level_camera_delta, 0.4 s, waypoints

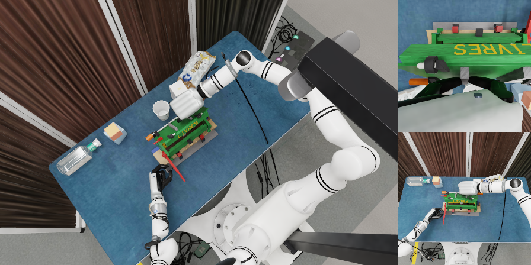R -51 974 411, -2 100 3, -78 0 -62, 8, tips -9 84 126, -8 117 132, -15 88 81, -33 87 76, -52 92 73. L -108 1096 231, 74 0 68, -64 34 69, 0, tips -8 90 131, -5 113 139, 6 89 89, 23 90 84, 42 97 82. Camera 1201, 0 94 33, 100 0 0

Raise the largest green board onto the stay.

R500500500500500500492t500500500 L501493498494498494500t500500500i500500500m500500500l500500500
